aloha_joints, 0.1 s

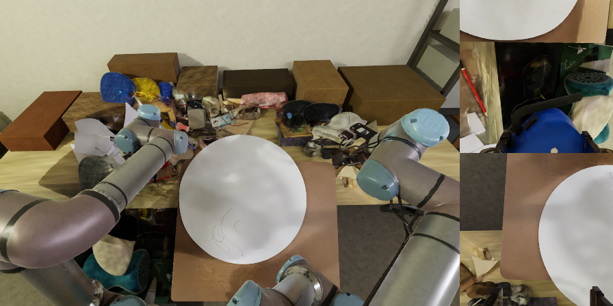R joints 44 -126 111 -94 -70 -41, 375 -368 728, 46 2 -89, 1 100 3, 88. L joints 76 -81 98 -96 -76 -101, 526 382 532, -11 29 -95, -99 4 12, 71. Camera -117 -4 1304, 70 2 -72, 0 -100 -3
[1.335, -1.419, 1.702, -1.670, -1.325, -1.768, 0.81, 0.771, -2.192, 1.943, -1.639, -1.222, -0.714, 1.00]

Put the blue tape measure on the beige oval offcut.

[1.339, -1.284, 1.550, -1.658, -1.330, -1.752, 0.35, 0.771, -2.192, 1.943, -1.639, -1.222, -0.714, 1.00]
